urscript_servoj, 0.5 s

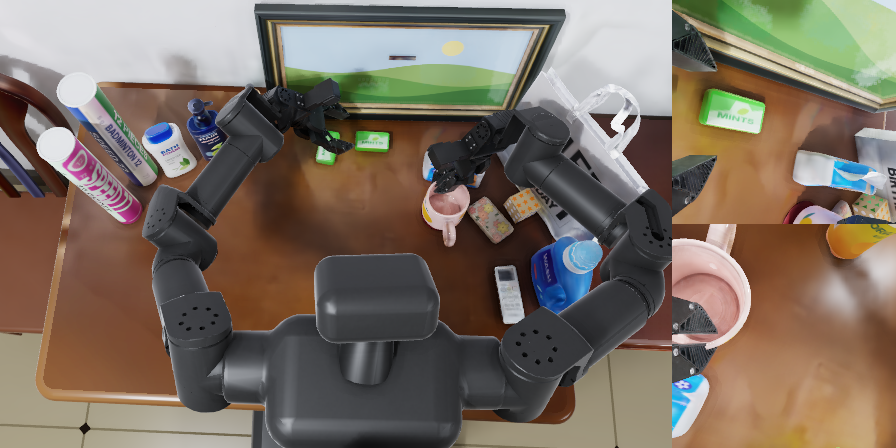R joints -67 -54 81 -94 -8 11 73, 442 -176 99, -15 32 -94, 91 42 -1, 9. L joints -51 24 -51 -69 9 29 -58, 569 34 86, 13 -68 -72, -98 -19 0, 77. Camera -47 36 1352, 29 1 -96, 4 -100 0
servoj([-1.1737, -0.9427, 1.4118, -1.6409, -0.1425, 0.1839, 1.2741]) # right
rq_move(233) # right
servoj([-0.8872, 0.4190, -0.8966, -1.2122, 0.1570, 0.5058, -1.0183]) # left
rq_move(74) # left

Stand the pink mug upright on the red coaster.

servoj([-1.1720, -0.9405, 1.4183, -1.6305, -0.1465, 0.1717, 1.2601]) # right
rq_move(255) # right
servoj([-0.8892, 0.4065, -0.9020, -1.1890, 0.1576, 0.4939, -1.0033]) # left
rq_move(75) # left
